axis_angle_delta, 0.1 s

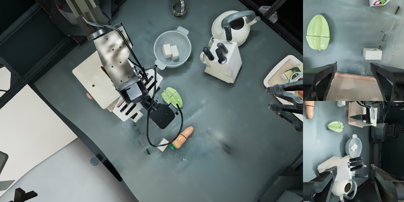R 99 -129 266, -15 76 -64, 2 65 76, 55. L -87 87 74, 0 -16 -99, -100 -5 1, 62. Camera -123 10 713, 9 9 -99, 70 -72 0

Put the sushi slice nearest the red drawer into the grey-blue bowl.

right position: -0.9 -0.2 -1.1; rotation: -0.66 0.41 0.63 2.5; gripper: 5.6
left position: -0.8 -0.1 -0.3; rotation: 0.87 -0.35 -0.34 0.2; gripper: 6.3
